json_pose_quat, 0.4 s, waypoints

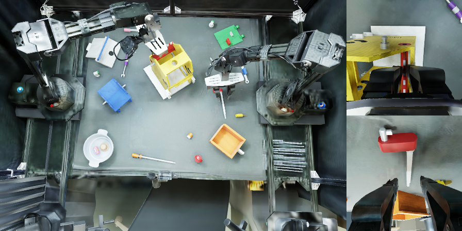R 12 -226 38, -45 -11 -88, 15 -99 4, 28. L 150 53 179, -13 -6 -99, 82 56 -14, 3. Camera -267 -11 1064, 19 0 -98, 2 -100 1
{"right": {"position": [0.012, -0.226, 0.038], "rotation": [0.039, 0.968, 0.068, -0.237], "gripper": 0.028}, "left": {"position": [0.150, 0.053, 0.179], "rotation": [0.042, -0.466, -0.882, 0.056], "gripper": 0.003}}

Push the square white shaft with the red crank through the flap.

{"right": {"position": [-0.003, -0.237, 0.013], "rotation": [0.048, 0.965, 0.081, -0.245], "gripper": 0.027}, "left": {"rotation": [0.042, -0.466, -0.882, 0.055], "gripper": 0.000}}
